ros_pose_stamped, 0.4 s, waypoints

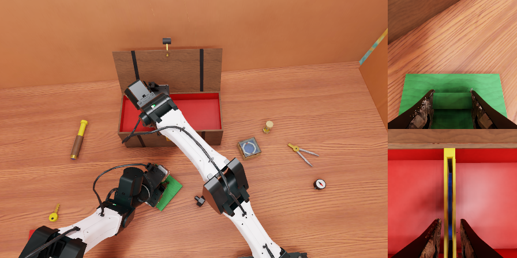R 485 40 147, 47 -3 -88, -7 -100 0, 20. L 294 66 27, 49 -50 -71, -71 -71 1, 44. Camera 62 -36 909, 43 -3 -90, -9 -100 -1
right_pose: {position: {x: 0.4851, y: 0.0398, z: 0.1465}, orientation: {x: 0.970, y: -0.036, z: 0.242, w: 0.008}}
right_gripper: {position: 0.0197}
left_pose: {position: {x: 0.2942, y: 0.0655, z: 0.0274}, orientation: {x: 0.855, y: -0.353, z: 0.350, w: 0.150}}
left_gripper: {position: 0.0437}

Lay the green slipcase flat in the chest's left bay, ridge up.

right_pose: {position: {x: 0.4810, y: 0.0309, z: 0.1853}, orientation: {x: 0.970, y: -0.036, z: 0.240, w: 0.007}}
right_gripper: {position: 0.0199}
left_pose: {position: {x: 0.2967, y: 0.0678, z: 0.0764}, orientation: {x: 0.855, y: -0.352, z: 0.352, w: 0.144}}
left_gripper: {position: 0.0000}
